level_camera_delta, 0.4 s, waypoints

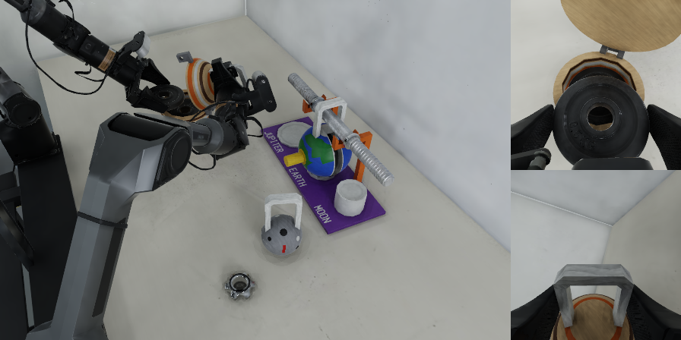R -58 513 795, -1 8 100, 30 95 -8, 62. L -226 570 825, 72 69 6, 9 -1 -100, 94. Camera 669, -1 71 71, 100 1 0

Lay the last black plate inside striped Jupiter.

R500499501500500500459 L506492501502500496459
